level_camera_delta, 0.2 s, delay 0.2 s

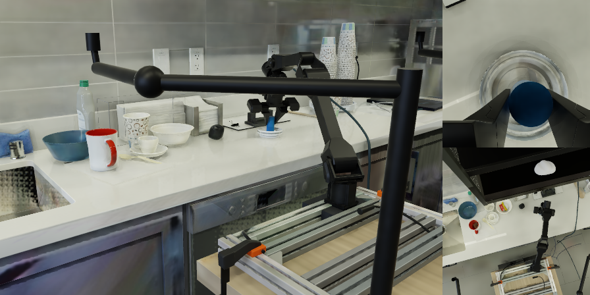R 186 341 1513, -8 93 35, 97 0 23, 26. Camera 397, 0 28 96, 100 0 0

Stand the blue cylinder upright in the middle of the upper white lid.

R500503499500499500526
